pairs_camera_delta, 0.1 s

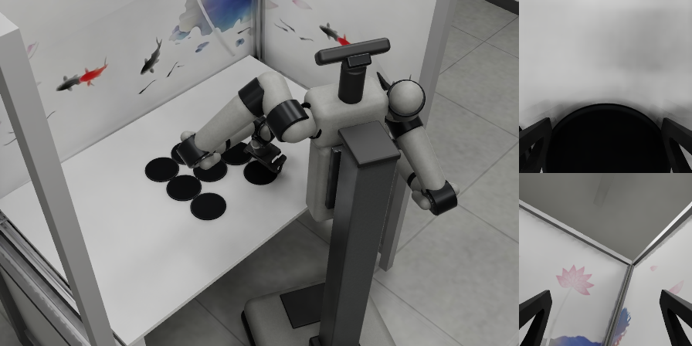R 307 -259 1929, -44 -77 -47, 87 -50 1, 90. L 30 -31 2189, 21 51 84, 71 51 -49, 90. Base. Camera 1573, 0 -69 -72

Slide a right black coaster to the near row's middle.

R: position x=+0 y=+0 z=+0 rotation rx=+0.1 ry=+0.0 rz=+0.0 grip=-1 | L: position x=-11 y=+9 z=-8 rotation rx=-0.3 ry=+0.9 rz=+0.9 grip=-1
